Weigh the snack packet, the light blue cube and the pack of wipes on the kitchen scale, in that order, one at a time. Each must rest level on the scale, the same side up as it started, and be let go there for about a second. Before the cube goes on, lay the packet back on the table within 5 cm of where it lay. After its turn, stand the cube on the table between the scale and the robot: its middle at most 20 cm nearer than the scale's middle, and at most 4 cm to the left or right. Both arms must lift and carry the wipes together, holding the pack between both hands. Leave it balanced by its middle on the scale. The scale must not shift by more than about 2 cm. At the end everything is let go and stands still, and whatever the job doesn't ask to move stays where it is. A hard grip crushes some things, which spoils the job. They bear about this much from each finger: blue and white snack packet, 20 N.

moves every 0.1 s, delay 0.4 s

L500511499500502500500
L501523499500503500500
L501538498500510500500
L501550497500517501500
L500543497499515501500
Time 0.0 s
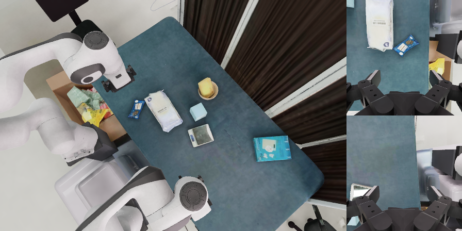C574 R510722241498600502415499447085e412637177 L442719350501600501418501443085e344637282

L500544497500518501500
L500545498500521500500
L500535499500517500500
L499539498500519501500
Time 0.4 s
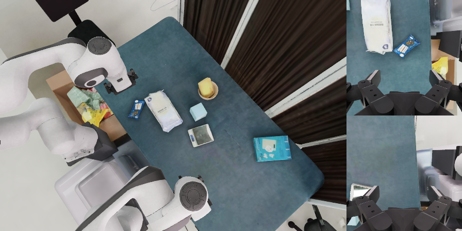C574 R510722241498600502415499447085e412637177 L443727350501600501414502450085e345636283

L500543498501521501500
L500535498501517501500
L499540497500519501500
L500544498500521501500
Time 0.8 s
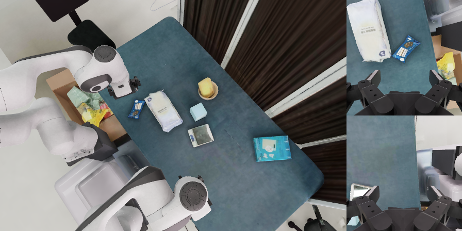C574 R510722241498600502415499447085e412637177 L443738349501600500406501465085e348634288

L499535499500517500500
L499540498500519501500
L499544497500521501500
L499535497500517501500
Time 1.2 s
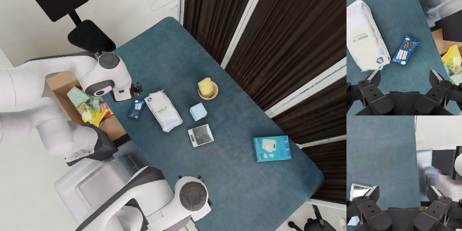C574 R510722241498600502415499447085e412637177 L444747349501600501402501482085e352632292

L499541497500519501500
L500543498500521501500
L499536498500517501500
L498536498500515501500
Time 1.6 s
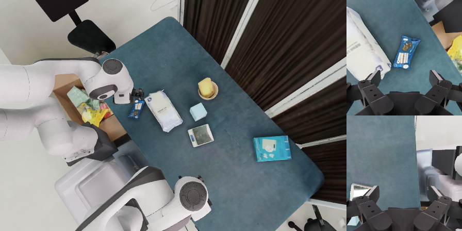C574 R510722241498600502415499447085e412637177 L444757349501600500400501499085e359630297

L499534498500513501500
L499532498500512501500
L498530498500511501500
L498525498500509501500
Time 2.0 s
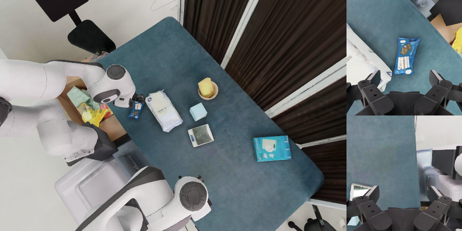C574 R510722241498600502415499447085e412637177 L444767348501600500401501515085e367629303

L498521498500506501500
L498517498500504500500
L499515499500503500500
L499515499
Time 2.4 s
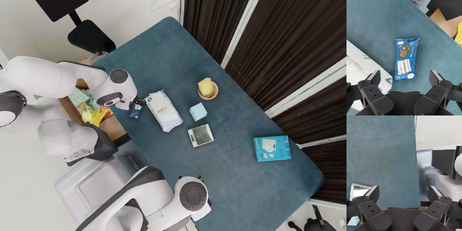C574 R510722241498600502415499447085e412637177 L445775348500600500403500526085e376629307

L499515498
L499515498
L499512498
L499509498
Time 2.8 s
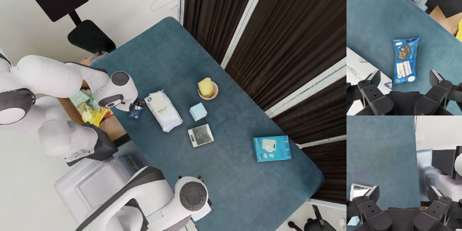C574 R510722241498600502415499447085e412637177 L445779348500600500404500529085e381629310

L499506498
L500504499
L500503499
L500503499
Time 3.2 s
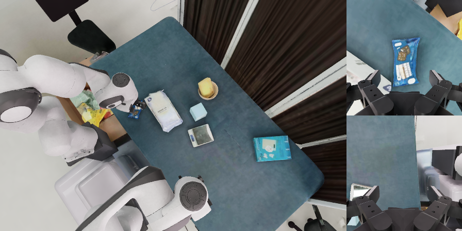C574 R510722241498600502415499447085e412637177 L444782348500600500404499529085e384629311

hold
hold
hold
hold
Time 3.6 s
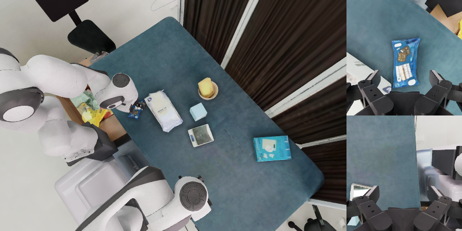C574 R510722241498600502415499447085e412637177 L444783347500600500405500530085e386630312

hold
L499510502
L499521503
L498531503
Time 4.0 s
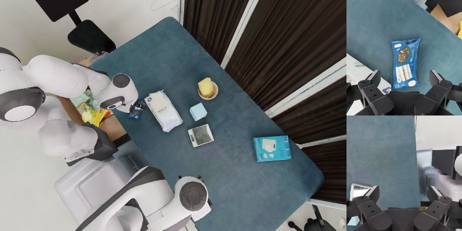C574 R510722241498600502415499447085e412637177 L444783347500600500405500530085e387630312

L497539503
L498536502
L501531501
L503520502
L504511503
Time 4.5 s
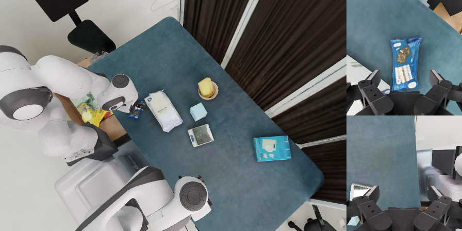C574 R510722241498600502415499447085e412637177 L444788348502600500404502529085e392631314

L504505503500500500477
L504501503500500500477
L504500502499500500481
L503500501499500500490
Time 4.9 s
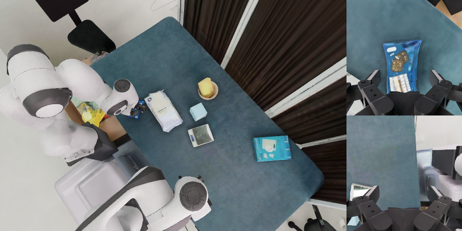C574 R510722241498600502415499447085e412637177 L443796348500600500405500530085e403635317

hold
hold
hold
hold
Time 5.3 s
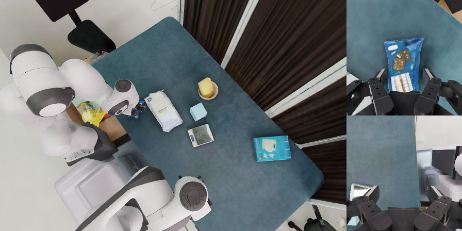C574 R510722241498600502415499447085e412637177 L444796348500600501405500530062e404636317

hold
hold
hold
L498488499
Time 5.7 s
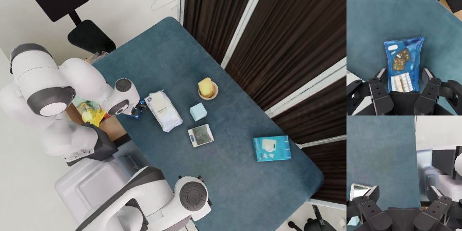C574 R510722241498600502415499447085e412637177 L444797349500600500405500530062e405636318

L497475500
L496454501
L496436499
L496434496501498497500
L495439492501497496500
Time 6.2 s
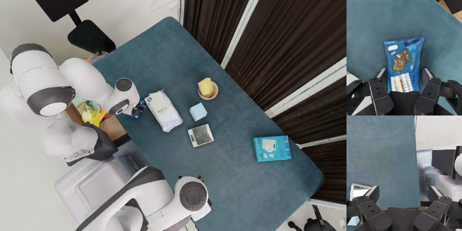C574 R510722241498600502415499447085e412637177 L443796349498600499405499531062e401635317

L494459489501497496500
L492477489501498497500
L492490491
L492497493
